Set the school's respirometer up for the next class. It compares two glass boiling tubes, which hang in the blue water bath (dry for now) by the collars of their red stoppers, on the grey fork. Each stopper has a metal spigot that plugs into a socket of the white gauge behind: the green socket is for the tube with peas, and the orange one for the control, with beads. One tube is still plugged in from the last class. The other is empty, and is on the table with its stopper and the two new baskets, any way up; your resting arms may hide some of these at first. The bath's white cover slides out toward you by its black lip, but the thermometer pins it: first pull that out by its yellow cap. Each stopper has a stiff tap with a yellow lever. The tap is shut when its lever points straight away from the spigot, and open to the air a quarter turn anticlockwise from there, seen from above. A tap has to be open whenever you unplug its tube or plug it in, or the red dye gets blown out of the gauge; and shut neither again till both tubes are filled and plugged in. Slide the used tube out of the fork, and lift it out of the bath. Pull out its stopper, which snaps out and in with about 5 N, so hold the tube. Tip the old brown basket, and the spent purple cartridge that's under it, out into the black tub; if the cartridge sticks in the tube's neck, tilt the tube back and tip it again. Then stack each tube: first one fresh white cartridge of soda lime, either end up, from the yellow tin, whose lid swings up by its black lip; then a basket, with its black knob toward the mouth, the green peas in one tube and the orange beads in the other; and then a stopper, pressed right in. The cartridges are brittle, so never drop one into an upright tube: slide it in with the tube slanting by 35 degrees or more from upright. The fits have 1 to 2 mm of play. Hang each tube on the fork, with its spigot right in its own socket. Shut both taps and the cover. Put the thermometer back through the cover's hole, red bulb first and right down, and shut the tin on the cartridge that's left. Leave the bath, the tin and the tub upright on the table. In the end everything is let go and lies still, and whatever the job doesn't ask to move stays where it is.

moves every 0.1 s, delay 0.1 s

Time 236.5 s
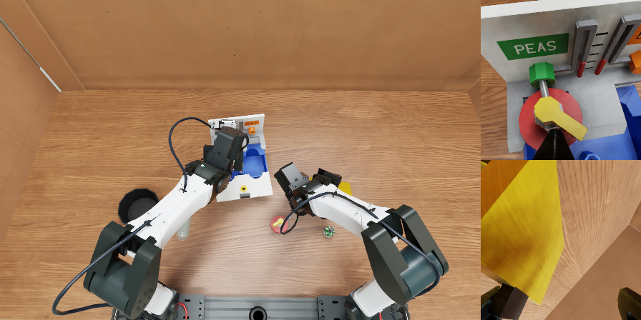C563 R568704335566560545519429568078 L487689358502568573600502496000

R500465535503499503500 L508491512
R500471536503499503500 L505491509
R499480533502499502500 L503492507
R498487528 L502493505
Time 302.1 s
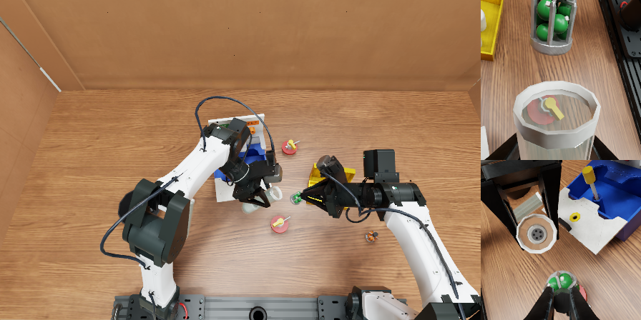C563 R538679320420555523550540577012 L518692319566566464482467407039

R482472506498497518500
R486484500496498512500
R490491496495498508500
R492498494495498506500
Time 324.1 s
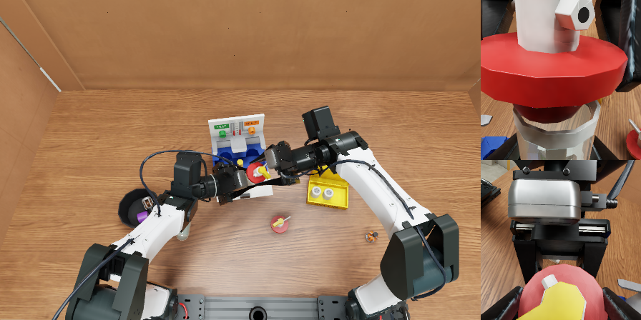C563 R507668328410542489476473593052 L507683332591529531524527407039

R501507499
R501506499
R501506499
R501506499
R501505500
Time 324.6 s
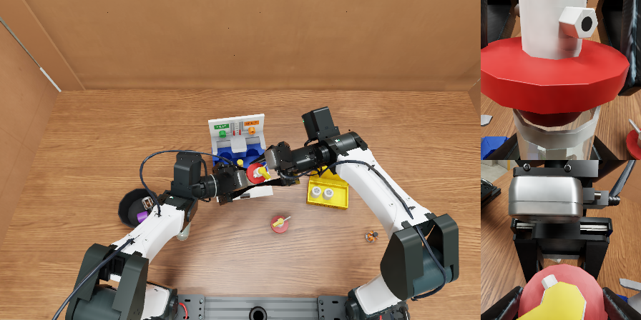C563 R507669328410542489476474593052 L507683332591529531524527407038

R501504500
R501502500
R500502500
hold
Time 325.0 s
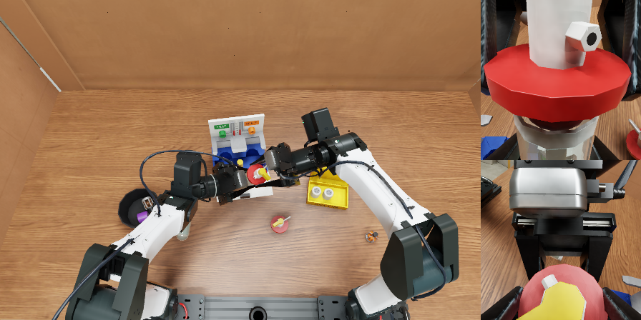C563 R507670328410543489476474594052 L507683332591529531524527407038

hold
hold
R499503501
R498506502
R498506501
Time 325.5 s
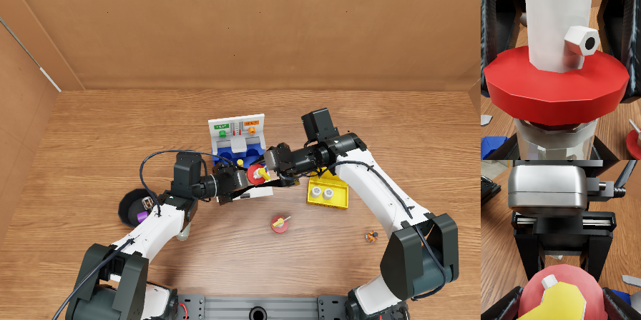C563 R507670328410543489476474594052 L507683332591529531524527407038

R498508501
R497510502
R496511502
R497510502
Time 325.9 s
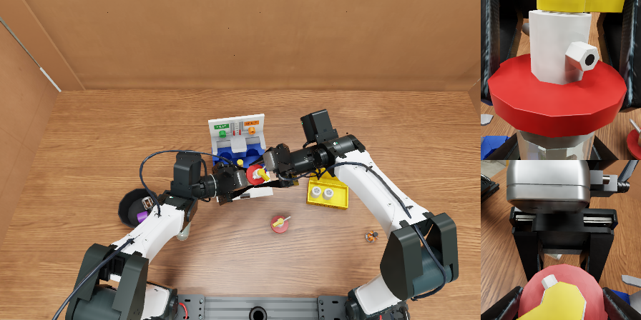C563 R506671329410542490476473593052 L507683333590529532524527407038

R498510501
R498511501497500499490
R498511501497500499490
R498510500497500499490
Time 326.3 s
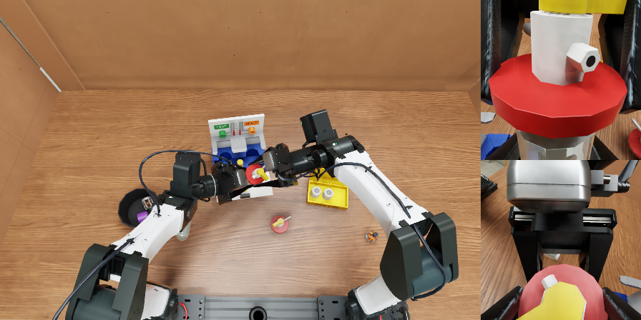C563 R506671329410542490477472593052 L507683333590529532525527407039

R498510500497500499490
R499510500497499499490
R499509500497499498490
R499509500
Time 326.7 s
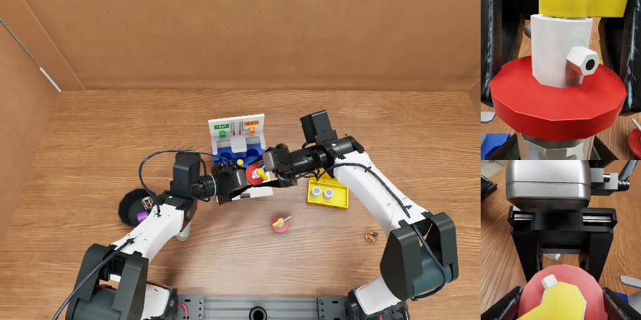C563 R506672329410542490477472593052 L507683333590529532525527407039

R499507501
R499505502
R500502502 L501498501
R500502502 L501498501
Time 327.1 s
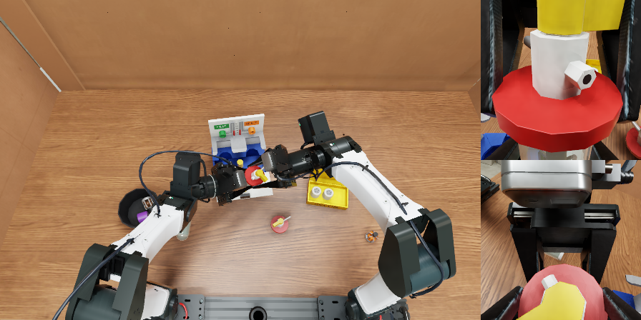C563 R506673329410542488476475594052 L507684332590529532524526407039

R500501502 L501497501
R500501502 L501497501
R500501502 L501497501
L501497501
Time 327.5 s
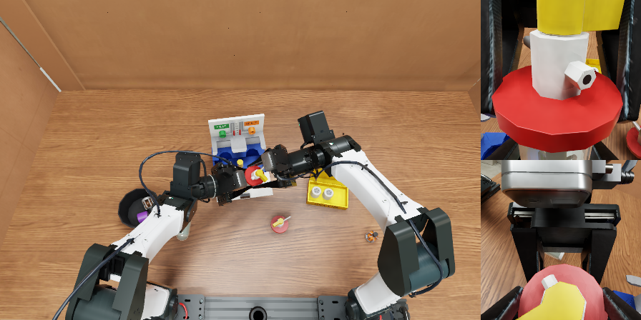C563 R506673329410542488476474594052 L507684332590530532524526407039

L501497501
L501497501
R500501501501501500525 L501497501
R500501501501501500525 L501497501
R501499500500501501515 L500498501
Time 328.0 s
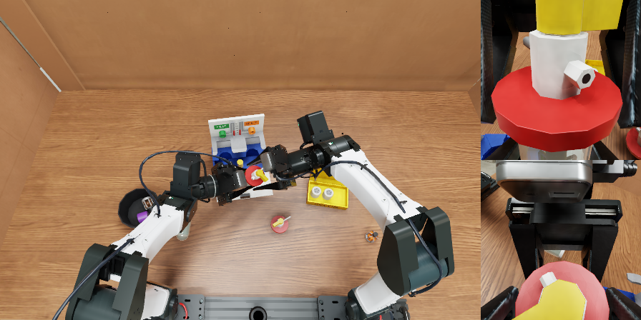C563 R505675329411544488475475594068 L507683332591529531523527406039

R501495498 L498500503
R501494497 L498501504
R501494497 L497501504
R509484502501500504500 L497501504
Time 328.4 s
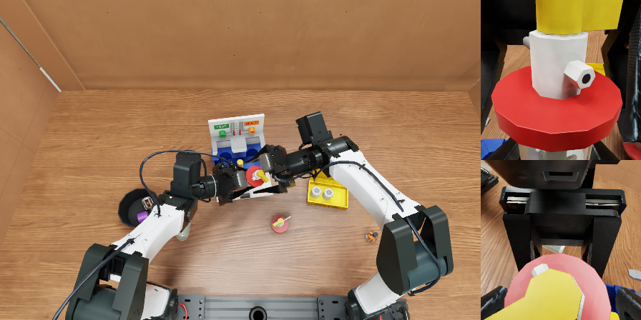C563 R505676330411545489476475594075 L508683332591528530522527406039

R517476507503500505500 L498502503
R528471510505500504500 L498502502
R534466514509500504500 L498502502
R525473512510499504500 L498501501
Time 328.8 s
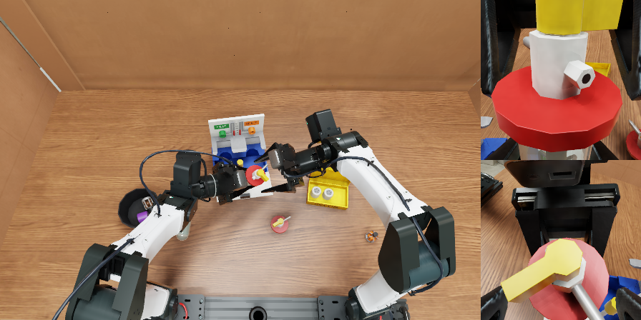C563 R512673330411544489478481596075 L507683332591528531523527407039

R519482508510497504500 L497501503499495498490
R516489502505496502500 L494501505499492497490
R511493504505497502500 L489504507497486494490
R505495508506498503500 L483513507493481492490
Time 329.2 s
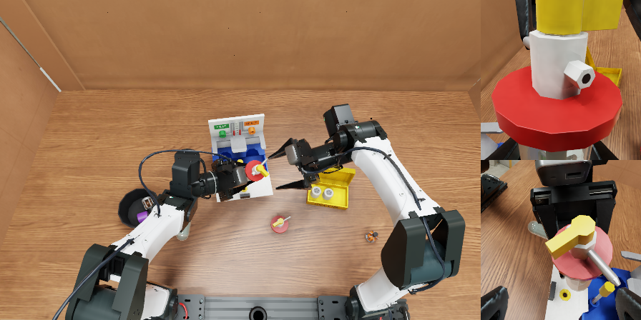C563 R520668329411544489478479595075 L507679335590524537529532410039

R501495507505498503500 L483520507489478491490
R501494506503499502500 L485525508486477490490
R501494506503499502500 L483525511486475489490
R500494506503500502500 L480525514486473489490
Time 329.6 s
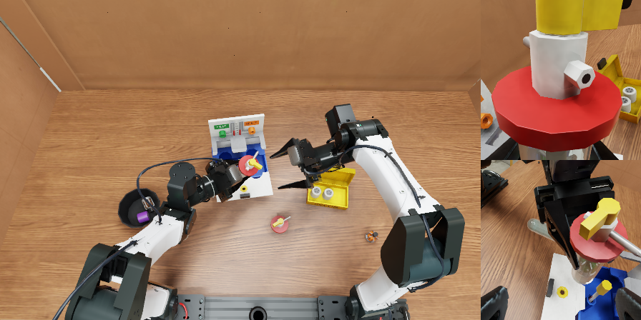C563 R520668330411544488476476594075 L503679339583514554549528417039

R500496505 L477526515485472489490
R500498503 L475524516487471489490
R500498502 L474522516489471489490
L473522516489471489490
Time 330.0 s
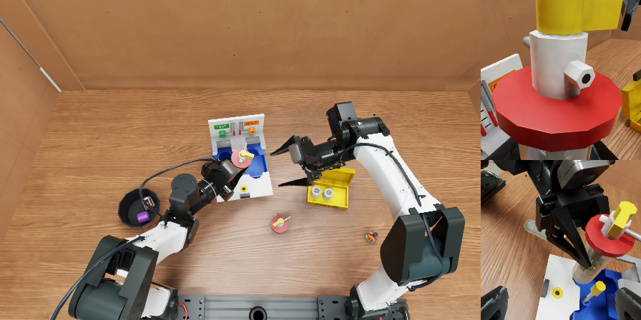C563 R520667331410543489476474594075 L498680344569508572570516430039

L474519521491473489490
L476513526494474489490
L478523526495480492490
L480528526496486495490
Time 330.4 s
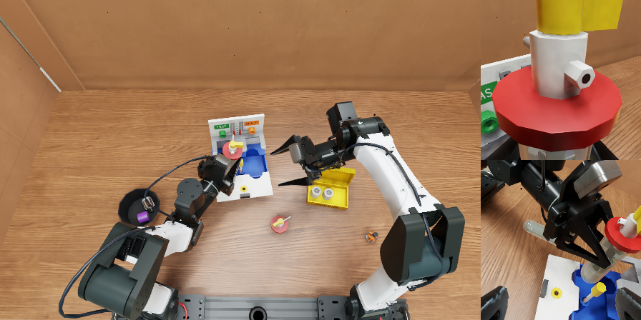C563 R520667331410543489476474594075 L493682350551505586586505449039

L485536516495491498490
L488540506493494500490
L490537499494496501490
L491532497494496501490
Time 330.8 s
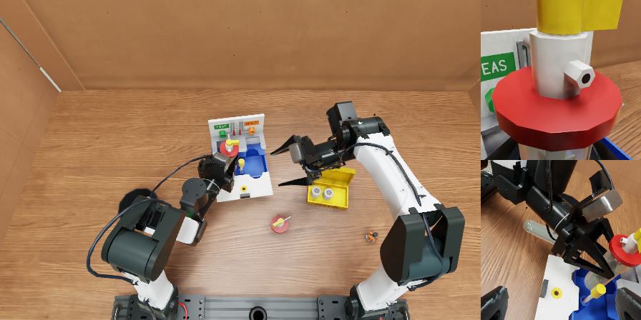C563 R520667331410543489476474594075 L491691355545506589589502454039

L491530499495496501490
L491528501496496501490
L492527503496497501490
L492522504497497501490
